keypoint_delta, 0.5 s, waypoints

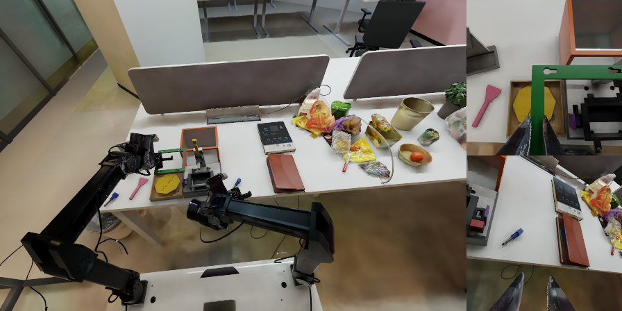R -17 623 349, 25 52 81, 88 -47 3, 22. L -336 601 483, -7 77 64, 99 0 10, 14. Camera 831, -3 77 64, 100 3 0

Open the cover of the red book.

R559509536564480496568503446 L500500500486500498513500501
